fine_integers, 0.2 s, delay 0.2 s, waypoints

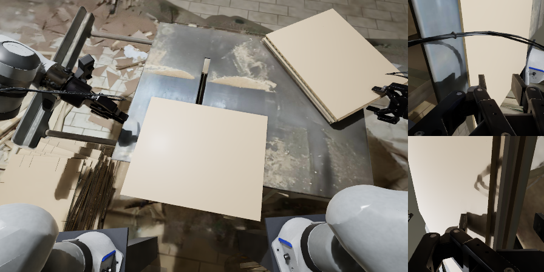R 467 -672 18, 69 49 -52, -48 -23 -85, 80. L 393 221 79, -34 -77 -54, -21 -50 84, 36. Camera 76 2 676, 38 -5 -92, -6 -100 3
46722,-67200,1807,-18789,10767,-5067,8001,39317,22098,7948,21115,-4326,-2446,3574

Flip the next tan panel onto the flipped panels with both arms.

44104,-68887,1157,-18931,10890,-5007,8014,39317,22082,8042,21052,-4391,-2455,3641
